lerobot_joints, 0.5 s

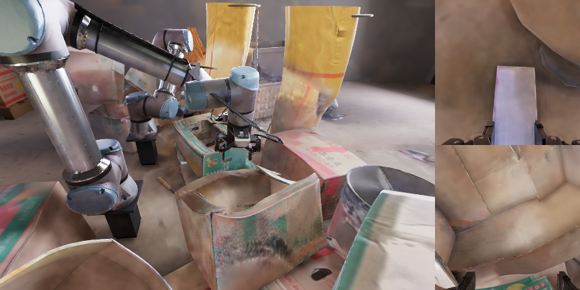R joints -81 -88 -120 -61 101 -75, 448 -260 361, 1 20 -98, -100 9 1, 88. L joints -19 -137 -141 20 92 167, 245 589 30, 2 19 -98, 100 -9 0, 46. Camera 328 -871 803, 7 85 -53, 100 -9 0
{"right_j1.pos": -80.7, "right_j2.pos": -87.5, "right_j3.pos": -119.7, "right_j4.pos": -60.6, "right_j5.pos": 100.8, "right_j6.pos": -74.8, "right_grip.pos": 100, "left_j1.pos": -19.2, "left_j2.pos": -137.3, "left_j3.pos": -141.3, "left_j4.pos": 19.6, "left_j5.pos": 92.4, "left_j6.pos": 167.1, "left_grip.pos": 52}

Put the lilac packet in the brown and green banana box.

{"right_j1.pos": -80.7, "right_j2.pos": -87.5, "right_j3.pos": -119.7, "right_j4.pos": -60.6, "right_j5.pos": 100.8, "right_j6.pos": -74.8, "right_grip.pos": 100, "left_j1.pos": -19.3, "left_j2.pos": -136.6, "left_j3.pos": -142.8, "left_j4.pos": 20.5, "left_j5.pos": 92.4, "left_j6.pos": 167.0, "left_grip.pos": 39}
